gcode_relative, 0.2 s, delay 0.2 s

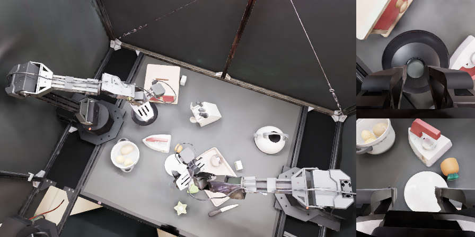R -80 54 91, 17 65 -75, 85 -48 -23, 56. L 94 275 111, 11 -7 -99, -59 -80 -1, 25. Camera -175 27 1064, 29 10 -95, 34 -94 1

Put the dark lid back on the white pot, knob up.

T1 G91 G1 X0.0 Y0.0 Z0.0 A0.0 B0.0 C0.0 S55.9
T2 G91 G1 X-51.8 Y3.9 Z4.8 A-0.2 B0.3 C-13.4 S14.4
